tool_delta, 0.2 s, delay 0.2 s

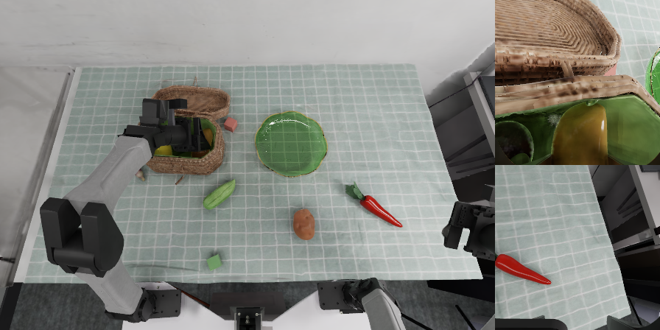R 495 547 17, 33 82 46, 94 -25 -23, 74. L -157 700 305, 50 76 41, 87 -45 -21, 56. Camera 755, 0 94 33, 100 0 0

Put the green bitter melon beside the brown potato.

R500500500 L528510469500505503517
